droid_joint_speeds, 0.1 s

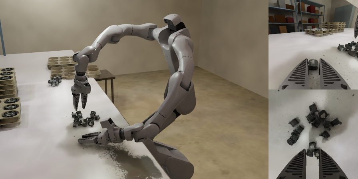R joints 29 1 -125 -53 30 -30 71, 460 -52 74, 6 -17 -98, 95 31 0, 44. L joints 17 63 107 -67 -82 -38 -26, 509 262 24, 75 -60 -28, -63 -78 0, 38. Base. Camera 746 1666 820, -34 -88 -34, -93 36 0

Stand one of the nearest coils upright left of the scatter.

[0.00, 0.01, 0.00, 0.00, 0.00, 0.00, 0.00, 0.62, -0.01, 0.00, 0.00, -0.03, -0.01, 0.01, -0.01, 0.52, 0.000, 0.000, 0.00]
